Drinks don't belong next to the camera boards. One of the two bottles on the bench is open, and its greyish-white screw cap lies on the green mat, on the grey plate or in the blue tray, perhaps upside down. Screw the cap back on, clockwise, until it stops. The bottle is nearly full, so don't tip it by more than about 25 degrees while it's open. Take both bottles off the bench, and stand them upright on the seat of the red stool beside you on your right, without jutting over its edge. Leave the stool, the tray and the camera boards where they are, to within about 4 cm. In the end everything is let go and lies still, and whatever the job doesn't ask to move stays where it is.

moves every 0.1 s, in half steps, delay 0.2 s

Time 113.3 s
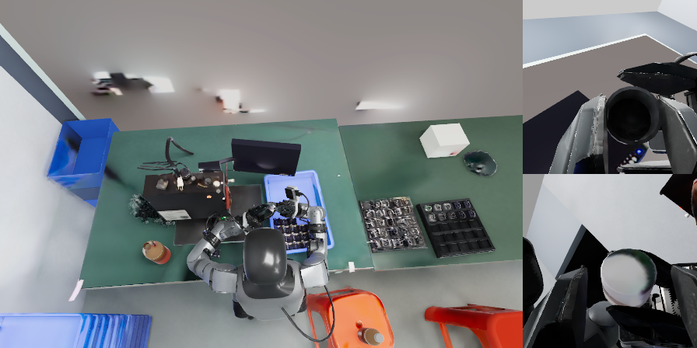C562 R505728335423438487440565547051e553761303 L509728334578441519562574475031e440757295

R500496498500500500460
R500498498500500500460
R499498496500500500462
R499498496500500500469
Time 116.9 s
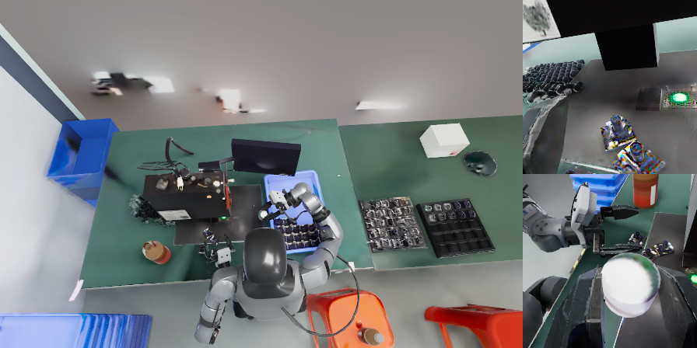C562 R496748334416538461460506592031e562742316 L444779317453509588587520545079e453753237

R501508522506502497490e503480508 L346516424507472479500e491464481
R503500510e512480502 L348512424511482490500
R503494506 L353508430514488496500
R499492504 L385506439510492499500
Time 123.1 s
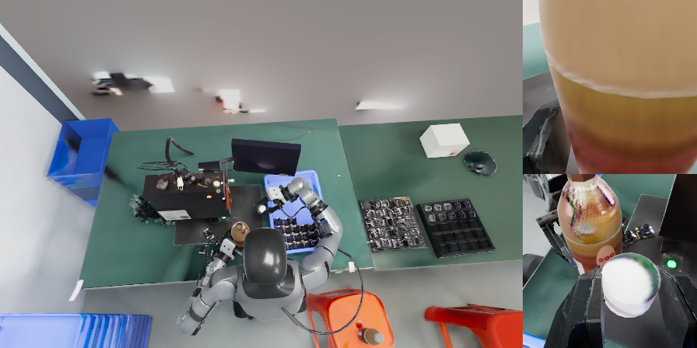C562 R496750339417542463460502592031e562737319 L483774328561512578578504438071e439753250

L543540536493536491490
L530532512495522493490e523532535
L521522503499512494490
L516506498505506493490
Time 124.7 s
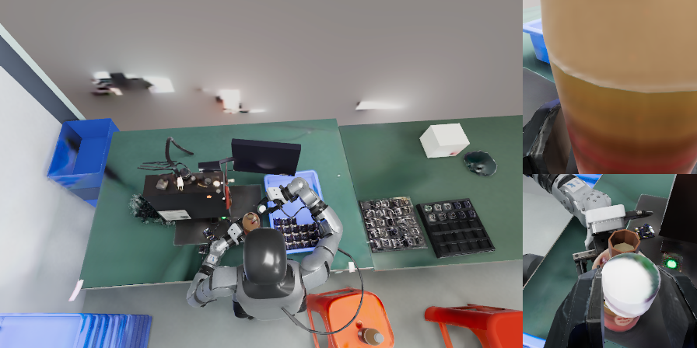C562 R496750339417542463460502592031e561737319 L491783337579511561561500421071e441764266

L504500497
hold
R491498495500496500490
R481498491500492500490
R465498483500484500490
R457502478500478500490
R457506478500478498490
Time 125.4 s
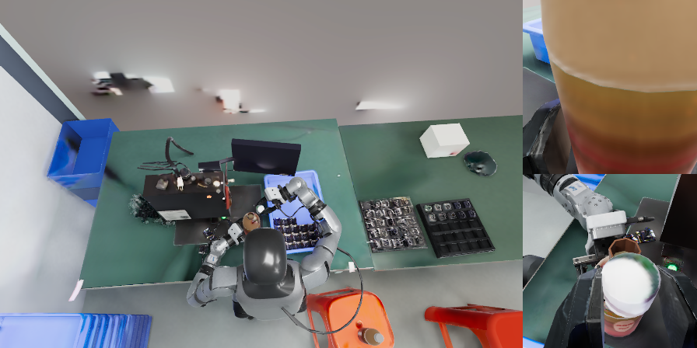C562 R493749338418541460456501590031e559737320 L491783337579511561561500421071e441764266

R463508483500482498490e466486517
R478510489500488498490e483484510
R489510493498494498490
R495512495
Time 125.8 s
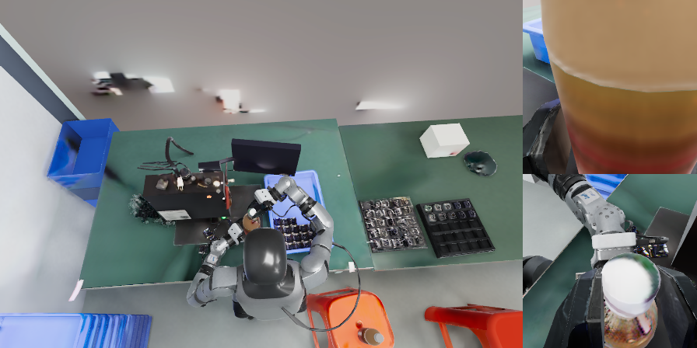C562 R486750334424542451446501584031e554736323 L491783337579511561561500421071e441764266

R498510498
R498512498
R498516498
R500520498
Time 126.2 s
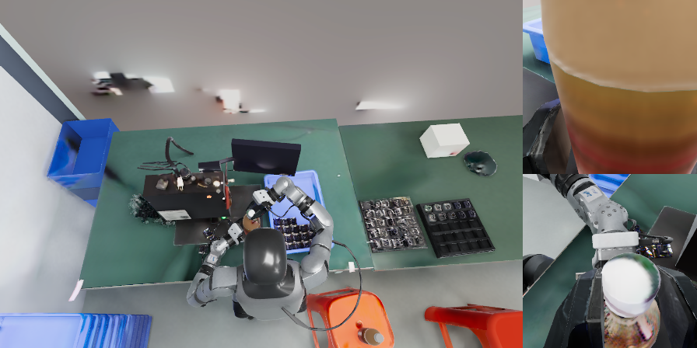C562 R486751334425542450445501584031e553735323 L491783337579511561561500421071e441764266

R500522498
R500520500e504496499
R500516500e504492501
R500508500
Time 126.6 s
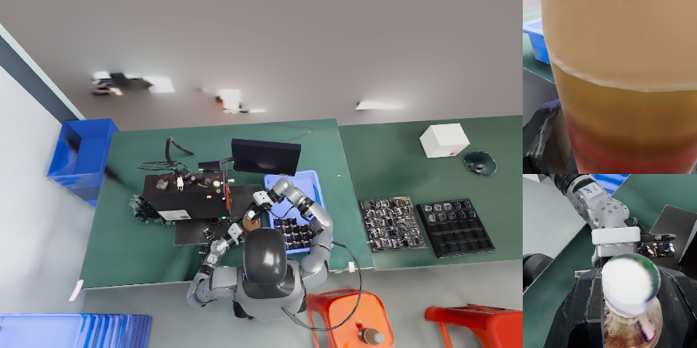C562 R486754334425543450445502583031e553736323 L491783337579511560561500421071e441764266

R500506500
R500506500
R500506500
R500506500
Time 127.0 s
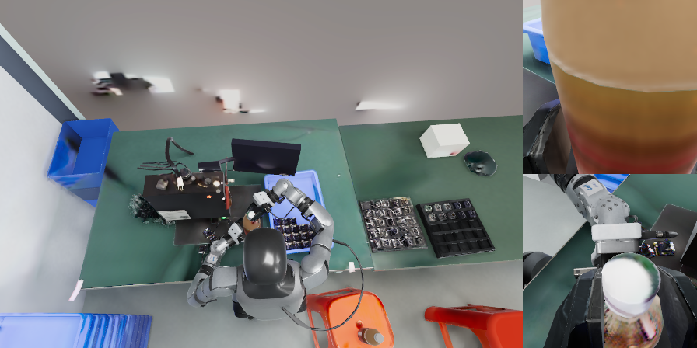C562 R486754334425542449445501583031e553735323 L491783337579511560561499421071e441764266

R500506500
R500506500
R500504500
R500504500
R500504500
hold
R500506500
R500508500
R500514500500502500490
R500520500
R500520502500522498490 L500500500502492502490
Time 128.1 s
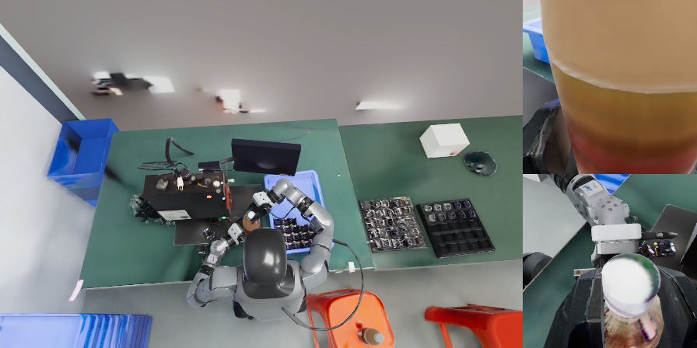C562 R485754334424541449444501583031e554736322 L491784337579511561561499421071e442764266

R501520504499540496490 L500500502502486500490
R499520506497556494490 L498500502500478502490
R499520508495564495490 L498500502500474502490
R501518508495568495490 L498500502500472502490
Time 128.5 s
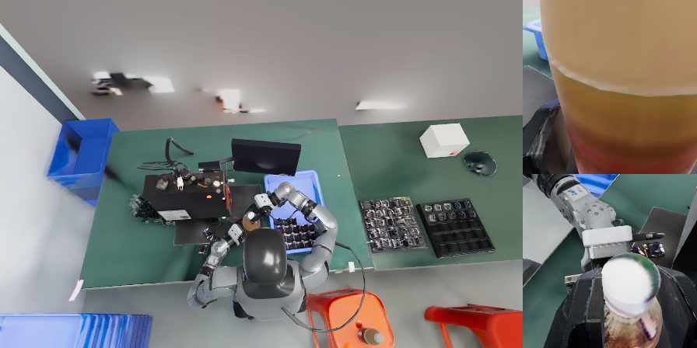C562 R485754334416540463459497591031e559737320 L491783337574511566566499425071e443764264

R503518508495570495490 L498498502502472502490
R505520507493570493490 L498498502502474502490
R507520505493568493490 L498500500500474502490
R511520505493568493490 L500500498500476502490
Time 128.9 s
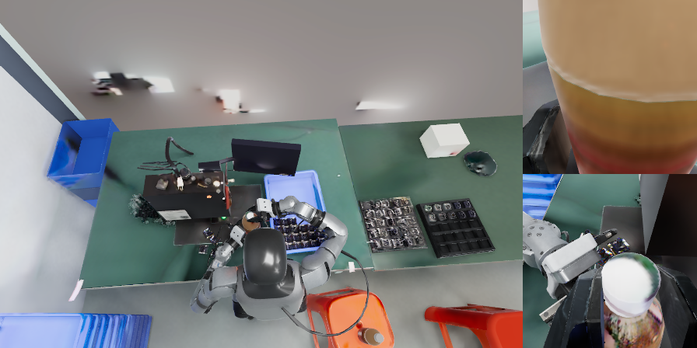C562 R484754335408538499498498600031e566740314 L490783338562511578579499438071e446765260

R513520504495568493490 L502500498501476504490
R515520506495568491490 L501500496501476504490
R517520506495568491490 L501500494501474504490
R519520505493568491490 L503500494500476502490
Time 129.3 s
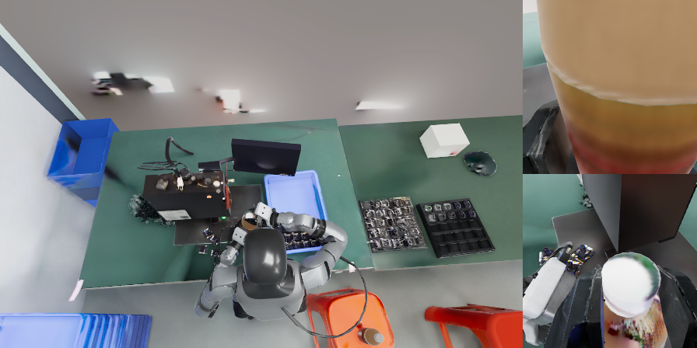C562 R484754337415538536539500592031e564747311 L489783339548511587588499452071e450766257

R519518505495568493490e432556487 L503500494502476502490
R515514504497554494490e438548486 L505500493502480500490e534504481
R515512504497544496490 L505500493500484502490e530502484
R515510504497526496490 L507500493500492502490
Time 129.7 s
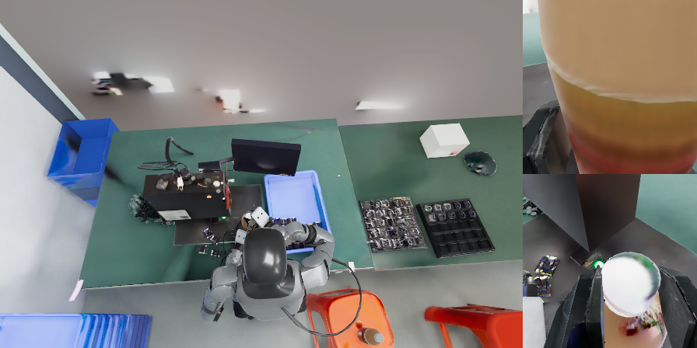C562 R485756338435541564571500571031e555754311 L488783339533511594594500467071e454767254

R510510503498514498490 L505500493
R506508501 L505498493
R506508501 L505498493
R504508499 L505498493
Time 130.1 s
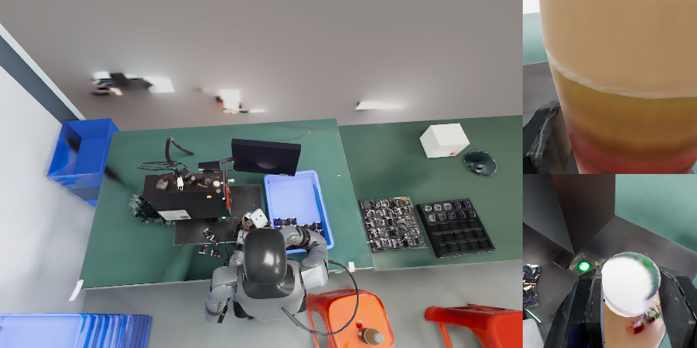C562 R486756338442542570577500564031e550757310 L489784339530511595595501470071e457768253

R504508499 L505498493
R504508499 L505498493
R504508499 L505498493
R504508499 L505498493
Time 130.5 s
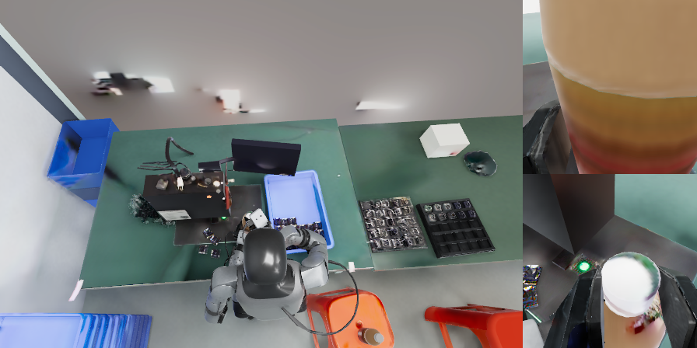C562 R486756338442542570577500563031e550757309 L489784339530511595595501470071e457768253

R504508499 L505498493
R504508499 L505498493
R504508499 L505498493
R504508499 L505498493
R504508499498502498521 L505498493
R504508499498502498521 L505498493
R504506499498500498517 L505498495
R495494497
R494494497
R496492499
